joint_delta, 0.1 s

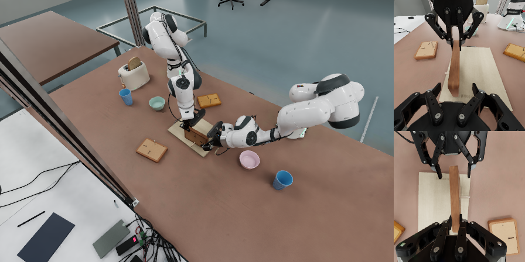R joints 21 44 35 -85 -24 122 -30, 473 14 128, -1 5 -100, 100 1 -1, 23. L joints 32 48 -64 -134 -23 175 97, 467 136 89, 1 -73 -68, -100 -1 0, 87. Camera 1017 493 1056, -48 -37 -80, -60 80 -1

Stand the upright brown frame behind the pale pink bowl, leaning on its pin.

R503503499500498498500477 L497480502492498498491495
